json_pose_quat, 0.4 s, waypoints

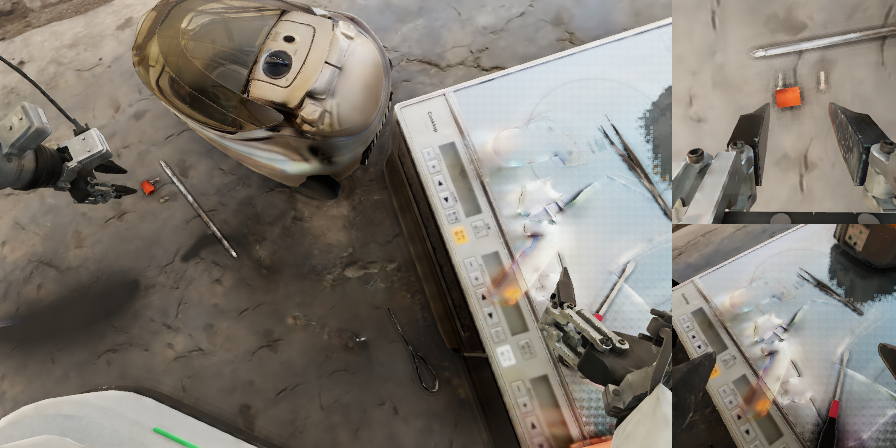R 352 -320 382, 75 6 -66, 9 -100 0, 101. L 326 335 76, 28 -22 -94, -62 -79 0, 39. Camera 217 -133 864, 20 15 -97, 36 -93 -7
{"right": {"position": [0.352, -0.320, 0.382], "rotation": [0.018, -0.911, -0.039, -0.410], "gripper": 0.101}, "left": {"position": [0.326, 0.335, 0.076], "rotation": [0.059, 0.930, -0.322, 0.169], "gripper": 0.039}}

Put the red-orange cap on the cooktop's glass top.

{"right": {"rotation": [0.018, -0.911, -0.039, -0.409]}, "left": {"position": [0.329, 0.336, 0.077], "rotation": [0.062, 0.932, -0.313, 0.173]}}
